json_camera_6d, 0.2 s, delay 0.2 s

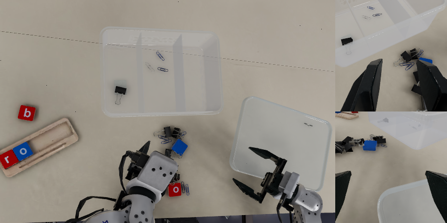R 185 129 703, -86 -51 4, 51 -83 22, 82. L -21 78 587, 22 -65 73, 87 47 15, 38. Camera 700, 25 -11 -96
{"right": {"position": [0.185, 0.129, 0.703], "rotation": [0.076, -0.206, -0.976, 0.508, -0.834, 0.215], "gripper": 0.082}, "left": {"position": [-0.021, 0.078, 0.587], "rotation": [0.439, -0.604, -0.665, 0.872, 0.466, 0.152], "gripper": 0.038}}

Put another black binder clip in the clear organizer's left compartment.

{"right": {"position": [0.185, 0.129, 0.703], "rotation": [0.076, -0.205, -0.976, 0.509, -0.834, 0.215], "gripper": 0.082}, "left": {"position": [0.011, 0.151, 0.635], "rotation": [0.506, -0.606, -0.614, 0.828, 0.540, 0.150], "gripper": 0.038}}
